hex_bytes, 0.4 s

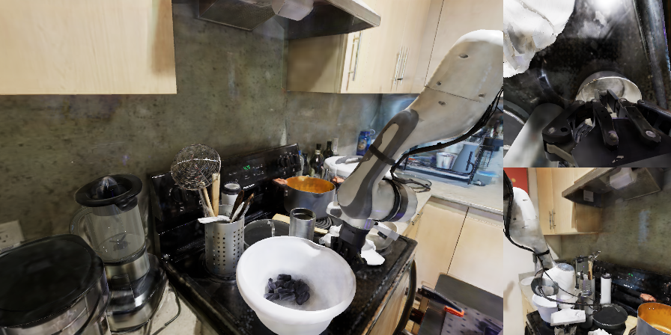R 276 521 624, -19 98 -3, 30 3 -95, 14. Camera 548, 1 31 95, 100 -3 0

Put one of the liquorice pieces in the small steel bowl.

80B7FD8408058007EF9DE
